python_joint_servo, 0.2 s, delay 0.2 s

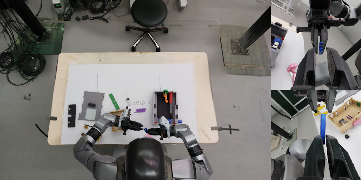R joints 0 -37 12 -20 34 37 62, 156 -38 143, 2 96 -29, 83 -18 -53, 5. L joints -29 46 -45 5 -57 12 -69, 178 2 166, -22 -98 -4, -83 17 54, 14. Camera 65 38 1115, 31 -1 -95, -1 -100 1
right.servo_j([-0.003, -0.652, 0.203, -0.353, 0.593, 0.649, 1.076])
right.gripper.move(0.005)
left.servo_j([-0.506, 0.806, -0.786, 0.095, -0.989, 0.208, -1.198])
left.gripper.move(0.014)

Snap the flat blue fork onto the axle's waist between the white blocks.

right.servo_j([0.059, -0.745, 0.095, -0.388, 0.652, 0.673, 1.099])
right.gripper.move(0.000)
left.servo_j([-0.499, 0.864, -0.764, 0.066, -0.985, 0.188, -1.209])
